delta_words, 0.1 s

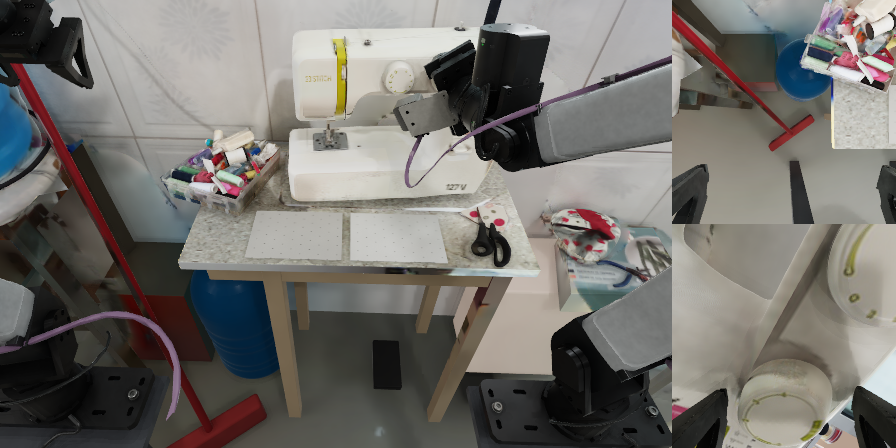R 177 256 599, -7 14 99, -50 -86 9, 65. L -358 207 479, 1 90 45, 100 0 -3, 90. Camera 504, 1 69 73, 100 -1 0

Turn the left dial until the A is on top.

R left 3 up 5 near 31 tipright 1 open 1
